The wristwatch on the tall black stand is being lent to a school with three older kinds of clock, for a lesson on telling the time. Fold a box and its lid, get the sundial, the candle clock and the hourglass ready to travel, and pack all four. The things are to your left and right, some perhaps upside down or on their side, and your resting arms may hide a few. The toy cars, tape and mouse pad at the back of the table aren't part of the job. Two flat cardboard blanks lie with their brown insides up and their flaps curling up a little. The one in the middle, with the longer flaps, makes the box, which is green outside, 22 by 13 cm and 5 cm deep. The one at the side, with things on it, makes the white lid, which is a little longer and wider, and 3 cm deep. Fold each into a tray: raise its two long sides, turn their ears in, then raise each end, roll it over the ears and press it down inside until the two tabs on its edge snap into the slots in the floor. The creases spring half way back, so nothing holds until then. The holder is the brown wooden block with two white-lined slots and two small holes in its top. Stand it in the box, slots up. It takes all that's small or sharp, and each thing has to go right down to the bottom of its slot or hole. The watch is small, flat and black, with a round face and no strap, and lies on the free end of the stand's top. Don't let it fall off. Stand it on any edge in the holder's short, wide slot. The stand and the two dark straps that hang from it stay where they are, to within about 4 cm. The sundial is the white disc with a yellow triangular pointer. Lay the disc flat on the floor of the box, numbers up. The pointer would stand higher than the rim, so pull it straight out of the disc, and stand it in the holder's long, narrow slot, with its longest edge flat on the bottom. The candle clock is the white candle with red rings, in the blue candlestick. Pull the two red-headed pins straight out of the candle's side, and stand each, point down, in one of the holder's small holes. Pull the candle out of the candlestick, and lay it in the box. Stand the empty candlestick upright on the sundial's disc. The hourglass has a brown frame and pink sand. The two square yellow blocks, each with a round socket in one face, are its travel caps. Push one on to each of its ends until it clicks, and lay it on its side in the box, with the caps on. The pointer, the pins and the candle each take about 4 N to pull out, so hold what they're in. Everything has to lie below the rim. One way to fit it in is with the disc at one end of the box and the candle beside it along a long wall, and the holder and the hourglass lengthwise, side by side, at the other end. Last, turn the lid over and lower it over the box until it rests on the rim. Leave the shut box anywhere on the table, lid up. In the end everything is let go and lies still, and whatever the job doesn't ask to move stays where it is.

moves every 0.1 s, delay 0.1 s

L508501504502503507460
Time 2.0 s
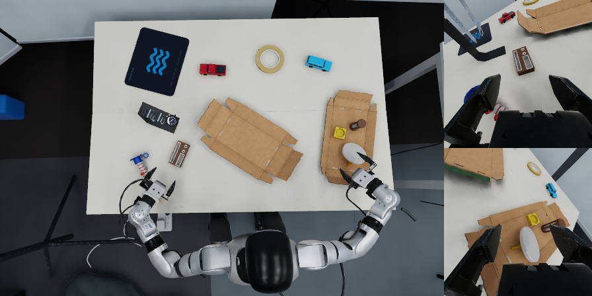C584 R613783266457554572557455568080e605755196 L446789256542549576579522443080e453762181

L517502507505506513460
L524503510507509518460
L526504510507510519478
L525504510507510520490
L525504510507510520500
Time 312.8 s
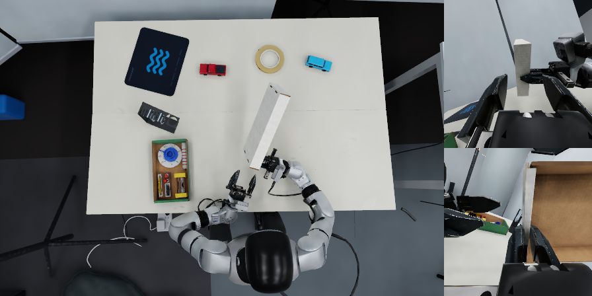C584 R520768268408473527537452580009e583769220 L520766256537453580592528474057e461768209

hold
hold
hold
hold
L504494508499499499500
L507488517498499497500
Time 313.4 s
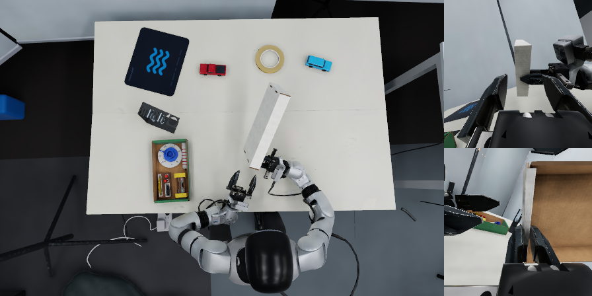C584 R520768269408473527537452580009e583769220 L520766255536453580593527474057e462768209

L507488519498499497500
L505492516
L504494512
L502496509
L501497508
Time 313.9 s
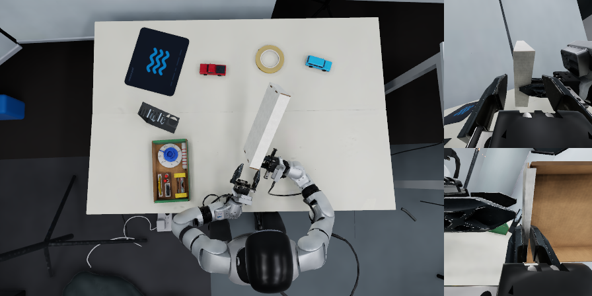C584 R520768269408473527537452580009e583769220 L523761261535453581594523473057e464768213

L502496508
L502496509
L502496510
L501498507
L500499505e502503499
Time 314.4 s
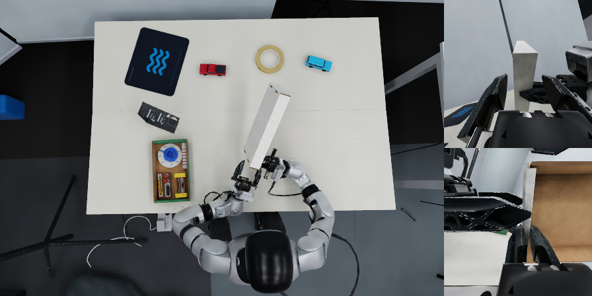C584 R520768269408473527537452580009e583769220 L524760264535453581594523473057e465768214

L500499503
L499499503
L500499502
hold
hold
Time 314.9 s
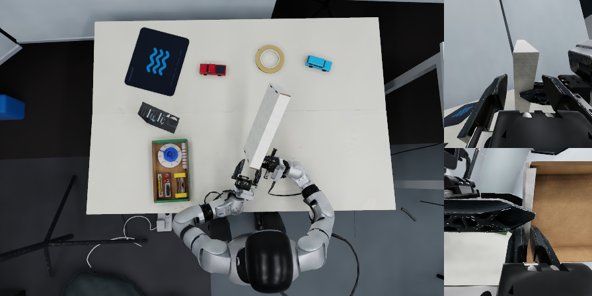C584 R520768269408473527537452580009e583769220 L524760265534454582594523473057e465769214

hold
hold
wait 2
L500499500500500499460
L500500500500500499460
L500500500500500500460
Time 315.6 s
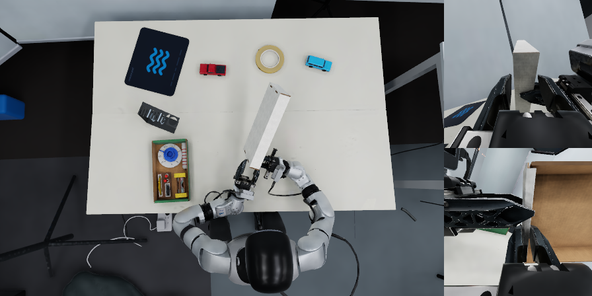C584 R520768269408473527537452580009e583769220 L524760265534453582594523474039e465769214

L499500500500500500466
L499500500500500500466
L499500500500500500466
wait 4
R500500500500500500514
R500500500500500500514
R500500500500500500511
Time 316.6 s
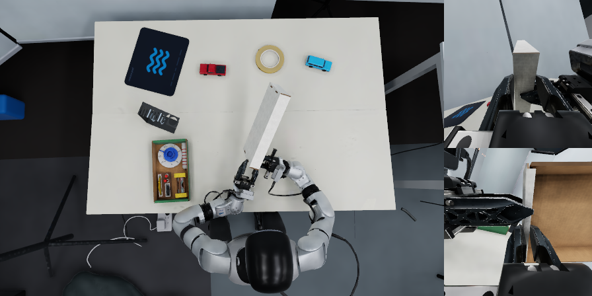C584 R520768269408473527537452580015e583769220 L524760265534453582594523474035e465769214

hold
hold
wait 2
R508502498
R516505496
R527507494
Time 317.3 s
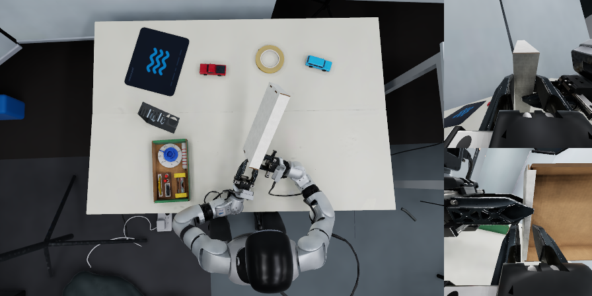C584 R521768268407474527537452580021e584769219 L524760265534453582594523474034e465768214

R534508493
R524505496 L487504504502497504490
R512501499 L473509507504494509490
R504500501 L465511510505492512490
R502500500 L463511503506491514490
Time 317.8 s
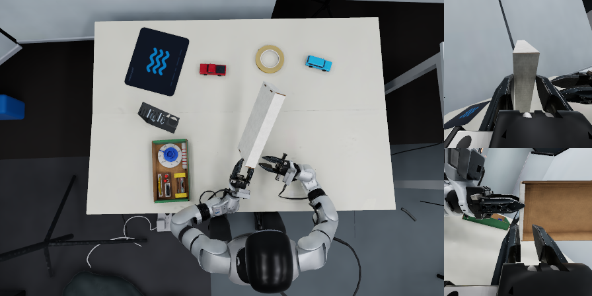C584 R530771265407473527537452580021e586769216 L519762267534454582593530478034e462767213

L462511497505491516490
L471508495504493513490
L474507488503493514490
L473507481503492516490
L478506484502493514490e486489479
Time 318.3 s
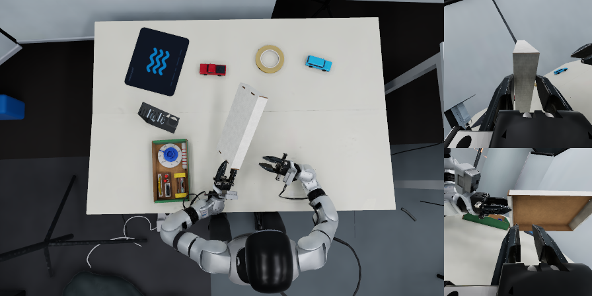C584 R530771266408473527537452580021e586769216 L505766265534456583586550491034e455761207

L482505480501494514490e488489478
L480505475501493516490
L483502479502494514490
L485502476501494514490
L482505471500493516490
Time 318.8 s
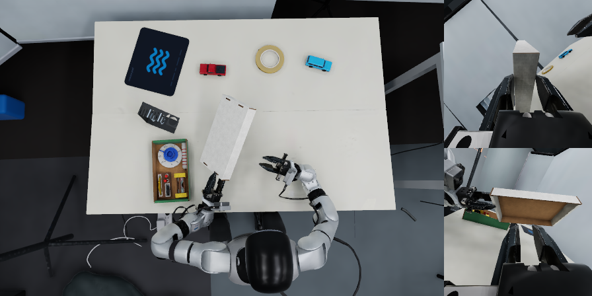C584 R531771266408473527537452580021e587769216 L496769255534463586574567499034e449754198

L484506474499494515490
L486506473499494515490
L483507469498493517490e495482478
L485507473497494515490e497485479
L485504475499494515490
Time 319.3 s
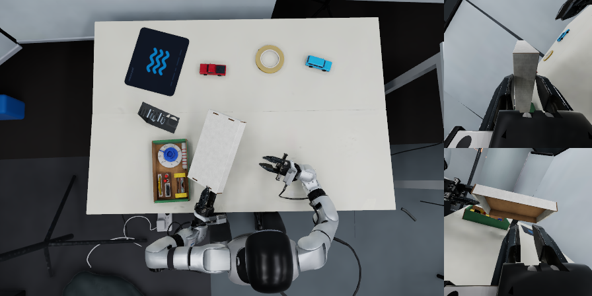C584 R531771266408473527537452580021e587769216 L488773243532475591557582503034e446747191

L483503474500493518490
L486506477498495515490
L484508477496494515490
L479511475495492517490
L473516473493488520490e501490484
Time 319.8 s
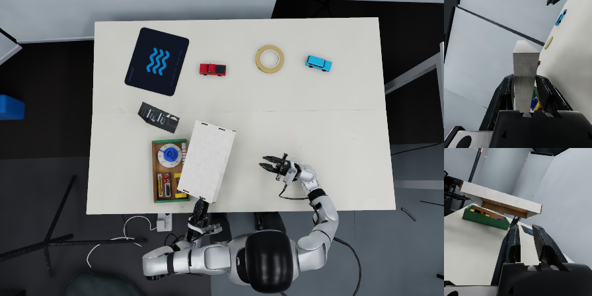C584 R531771266408473527537452580021e587769216 L481774234528481594538592507034e445742187

L470517477493487520490e502494481
L468517487494486519490
L469515496496488517490
L474514496495489513490
L478514496494491510490
